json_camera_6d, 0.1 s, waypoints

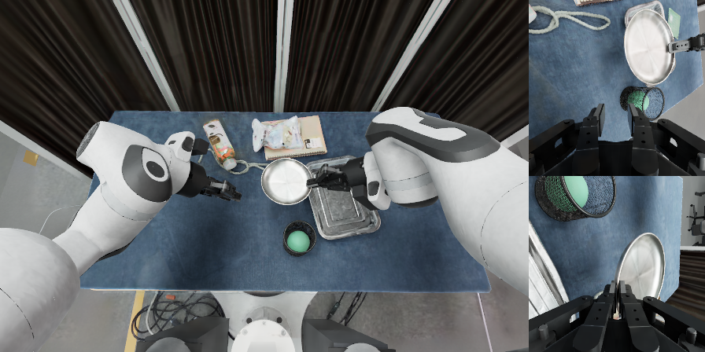R 131 20 747, -73 20 65, -67 -39 -63, 3. L -85 48 693, 61 32 72, 77 -1 -64, 28. Camera 854, -2 -38 -92
{"right": {"position": [0.131, 0.020, 0.747], "rotation": [-0.128, 0.899, -0.420, -0.667, -0.391, -0.634], "gripper": 0.003}, "left": {"position": [-0.085, 0.048, 0.693], "rotation": [0.199, -0.946, 0.257, 0.768, -0.012, -0.640], "gripper": 0.028}}

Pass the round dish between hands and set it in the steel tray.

{"right": {"position": [0.191, 0.045, 0.757], "rotation": [-0.350, 0.857, -0.378, -0.672, -0.511, -0.536], "gripper": 0.000}, "left": {"position": [-0.054, 0.061, 0.697], "rotation": [0.356, -0.908, 0.221, 0.795, 0.170, -0.582], "gripper": 0.028}}
